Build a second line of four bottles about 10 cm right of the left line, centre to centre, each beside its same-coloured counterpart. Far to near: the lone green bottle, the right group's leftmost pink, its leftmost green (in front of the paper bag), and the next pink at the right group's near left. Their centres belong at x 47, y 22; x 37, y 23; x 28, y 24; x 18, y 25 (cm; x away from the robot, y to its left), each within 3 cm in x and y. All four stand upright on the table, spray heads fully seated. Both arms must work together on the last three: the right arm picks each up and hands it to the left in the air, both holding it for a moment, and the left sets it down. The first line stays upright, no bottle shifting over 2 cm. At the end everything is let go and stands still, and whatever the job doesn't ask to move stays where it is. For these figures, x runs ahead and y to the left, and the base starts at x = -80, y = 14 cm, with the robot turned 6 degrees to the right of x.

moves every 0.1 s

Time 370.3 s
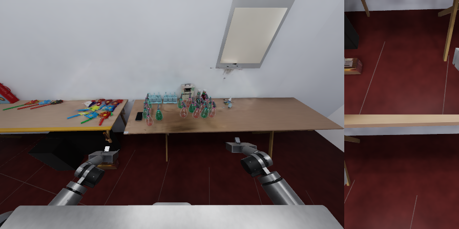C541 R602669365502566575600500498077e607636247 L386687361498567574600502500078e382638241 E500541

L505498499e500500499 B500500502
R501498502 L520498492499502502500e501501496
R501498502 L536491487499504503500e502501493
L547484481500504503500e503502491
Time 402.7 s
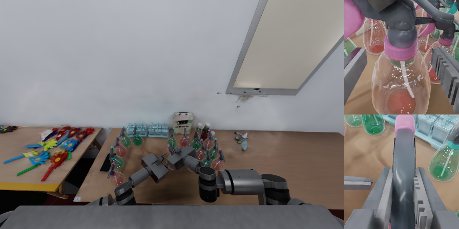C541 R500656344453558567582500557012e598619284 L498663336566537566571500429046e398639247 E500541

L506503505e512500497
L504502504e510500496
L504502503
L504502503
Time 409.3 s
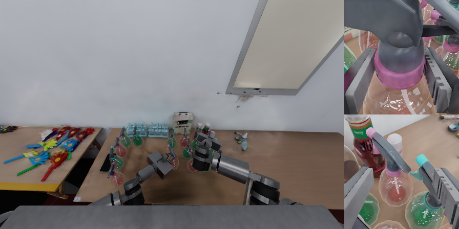C541 R576661370551559563578500438041e589617284 L504667342565537566571500430032e407638250 E500541

R533506492501516498500e493499499
R518503494501509499500e496500499
R507501497500503499500e498500500
hold
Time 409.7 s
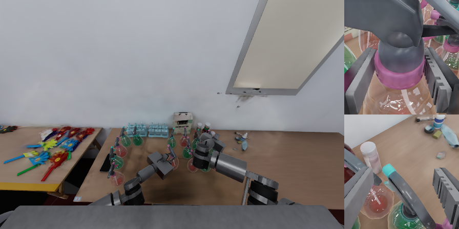C541 R583662368559557557570499429041e588617284 L504667342565537566571500430032e407638250 E500541

hold
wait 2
L497502502e499500501
L489508508498496502490e498500503
L477516517496491504490e499499505
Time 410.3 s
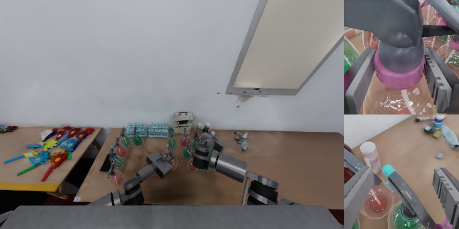C541 R583662368559557557570499429041e588617284 L501669344562540568574499433032e406638251 E500541

L466520524495487504490e498499506
L455523529494482504490e498498508
L446523533495479505490e498498509
L438519535497477505490e497498510
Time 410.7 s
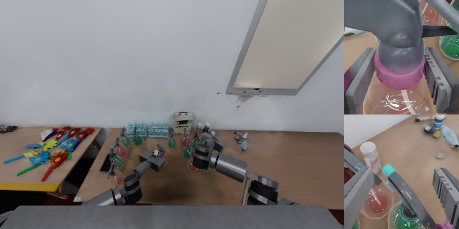C541 R583662368559557557570499429041e588617284 L481679357539549578590499456032e405637254 E500541

L433513534499475504490e497497511
L431507531501474503490e497497511
L430501528503474502490e497497511
L434494525505475501490e498497510
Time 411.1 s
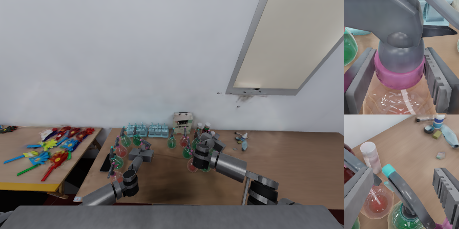C541 R583662368559557557570499429041e588617284 L450682370504548588600502495032e404636258 E500541

L439490520507478500490e498497509
L448487515508481499490e497498507
L459487511507485500490e499498507
L470489507505489500490e499498505
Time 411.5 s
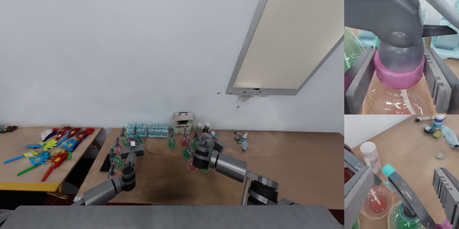C541 R583662368559557557570499429041e588617284 L430677376480539590598500521032e403635261 E500541

L482493504503493500490e499499503
L493497502e500499501
hold
hold
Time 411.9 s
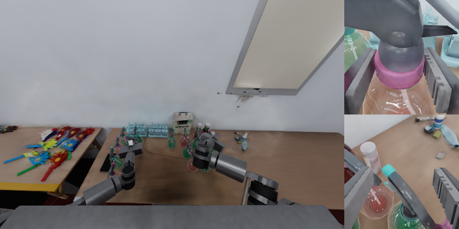C541 R583662368559557557570499429041e588617284 L426676377476537590597500526032e403635262 E500541

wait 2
L497505501
L494510502
L493511503
L494510503
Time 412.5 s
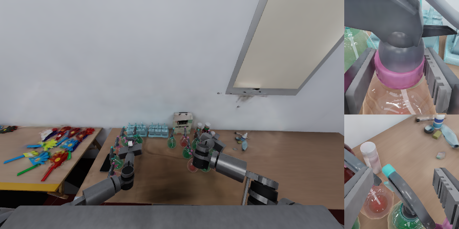C541 R583662368559557557570499429041e588617284 L424680378476537590597500526031e402634264 E500541

L494508503e491497509
L495507503e491497509
L495506503
L496507502
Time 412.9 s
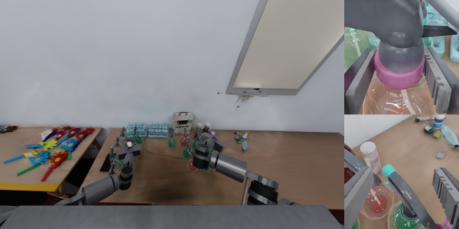C541 R583662368559557557570499429041e588617284 L422683379476538589596500526031e400634267 E500541

L497507501
L498506501
L498505501
L498504501
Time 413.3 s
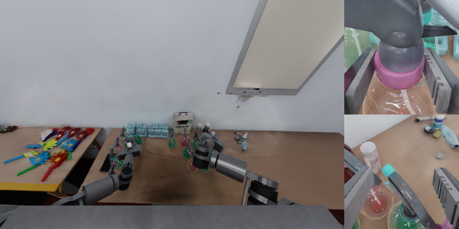C541 R583662368559557557570499429041e588617284 L420686379476538589596500526031e400633268 E500541

L498504501
L499504501e495497506
L499503501e495497507
L498502501
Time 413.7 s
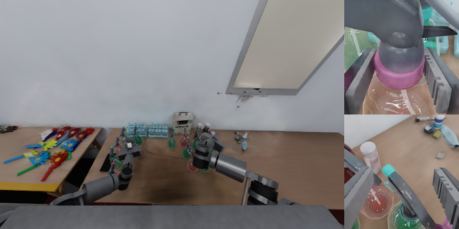C541 R583662368559557557570499429041e588617284 L420688380476537590597500526031e399632271 E500541

L498503501
L499503501
L499502501
L499502500
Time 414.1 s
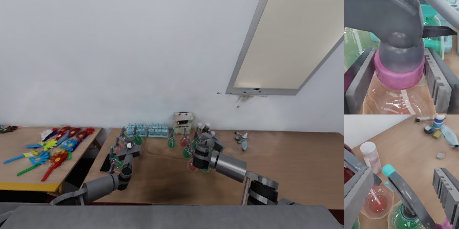C541 R583662368559557557570499429041e588617284 L419689380476538589596500526031e399632271 E500541

hold
L500502500
L499502501
L499502501
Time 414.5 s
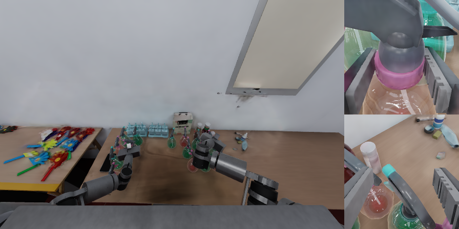C541 R583662368559557557570499429041e588617284 L419690380476537589596500526031e399631272 E500541

hold
L500501501
L500502500
L499502500
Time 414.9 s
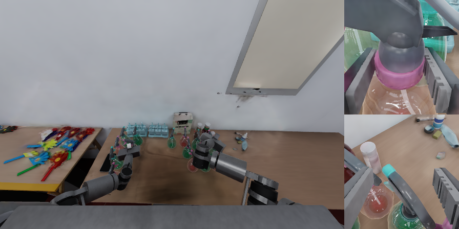C541 R583662368559557557570499429041e588617284 L418690381476537590597500526031e399631272 E500541

L499502500e496498505
Le497498504
hold
hold
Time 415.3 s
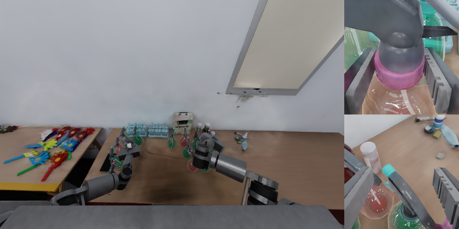C541 R583662368559557557570499429041e588617284 L419690381476537590597500526031e399631274 E500541

hold
L500501500500500499515
L500500500500500499515
L500500500500500500509
hold
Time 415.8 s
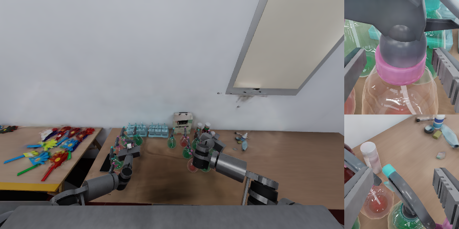C541 R583662368559557557570499429041e588617284 L419691380476537590597500526047e398631273 E500541

hold
hold
L502500494
L504500488
L503501486
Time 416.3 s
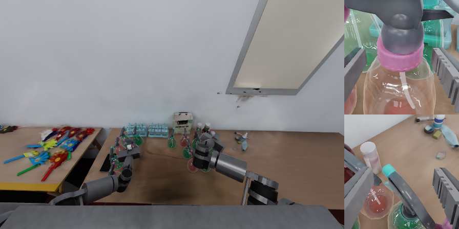C541 R583662368559557557570499429041e588617284 L420691378476537590597499526047e398632271 E500541

L503500487
L503500489
L503495488
L504489486
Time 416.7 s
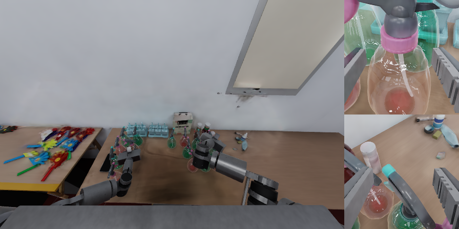C541 R583662368559557557570499429041e588617284 L421689372476537590597499526047e397634266 E500541

L509479482
L514470481
L517469482
L518468484
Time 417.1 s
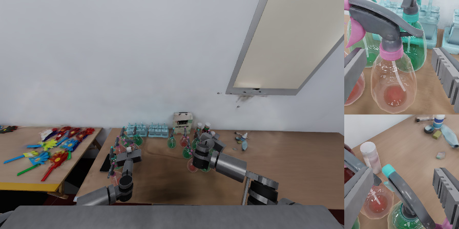C541 R583662368559557557570499429041e588617284 L427676365476537590597500526047e396637258 E500541

L514474489
L510482492
L505491496
L501498499e503501495
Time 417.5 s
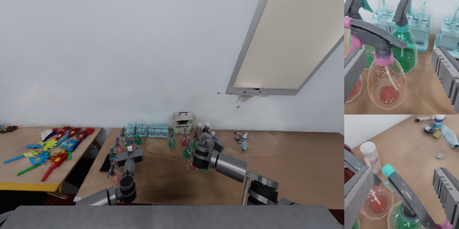C541 R583662368559557557570499429041e588617284 L431670362476537590597499526047e398637255 E500541

Le502501495
hold
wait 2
B501500505
B501501511
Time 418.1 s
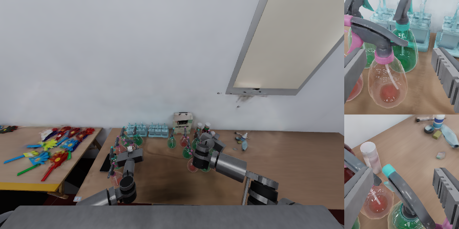C541 R583662368559557558570499429041e587617284 L431670362476537590597499526047e399638254 E500541

B501502516
B501503519
B501504520
B501505521
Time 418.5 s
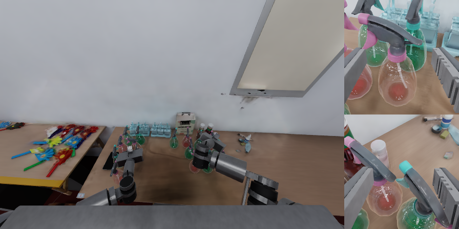C541 R581661368558557558571499430041e586617283 L429670359475537589596500527047e398637251 E500541

B501505521
B501505521
B501505521
B501505521
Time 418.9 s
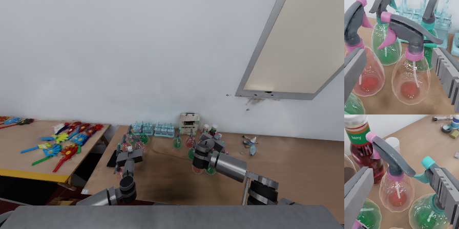C541 R588659371558557558572499430041e594615287 L436668362474537589596500528047e406635254 E500541

B501505521
B501505521
B501505521
B501505521
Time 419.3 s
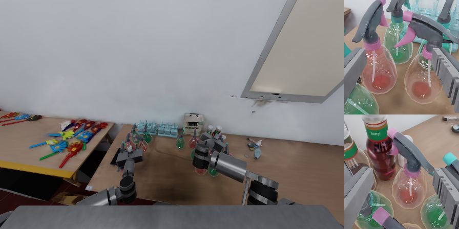C541 R588659371558557558572499430041e594615287 L436668362474537589596500528047e406635254 E500541

B501505522
B501505522
B501505522
B501505521
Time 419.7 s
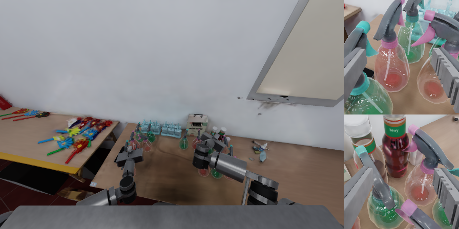C541 R582661368558557558571499430041e588616283 L430669359475537589596500527047e400637251 E500541

B501505521
B500505521
B500505521
B500505521
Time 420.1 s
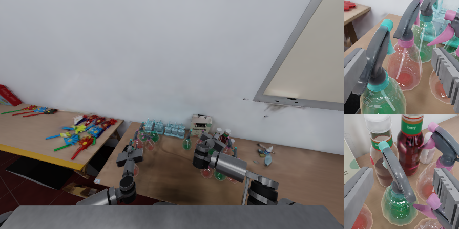C541 R580662366558557558571499429041e585618281 L427671358475537589596500527047e396638250 E500541

B500505522
B500505521
B500505521
B500505521
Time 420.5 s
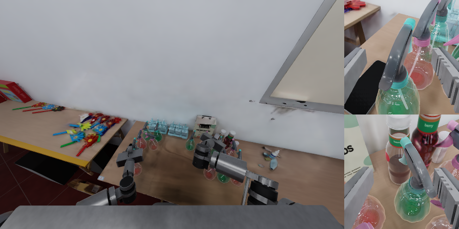C541 R580662368558557558571499430041e585618283 L427671359475537589596500527047e397638251 E500541

B499505521
B499505522
B499505522
B499505521
